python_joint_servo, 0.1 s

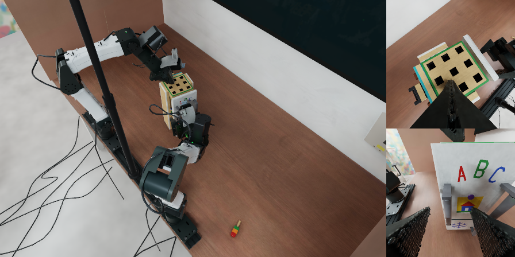R joints 26 77 29 26 -48 -16, 252 15 185, 24 94 -26, 97 -25 -1, 74. L joints -16 77 83 -65 15 23, 294 118 286, 41 -39 -82, -70 -72 -1, 0. Camera -168 -549 1070, 38 44 -81, 76 -65 0
right.servo_j([0.458, 1.339, 0.501, 0.446, -0.831, -0.277])
right.gripper.move(0.074)
left.servo_j([-0.280, 1.343, 1.444, -1.135, 0.265, 0.408])
left.gripper.move(0.000)

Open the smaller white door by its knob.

right.servo_j([0.393, 1.269, 0.467, 0.384, -0.911, -0.320])
right.gripper.move(0.075)
left.servo_j([-0.280, 1.386, 1.411, -1.168, 0.239, 0.406])
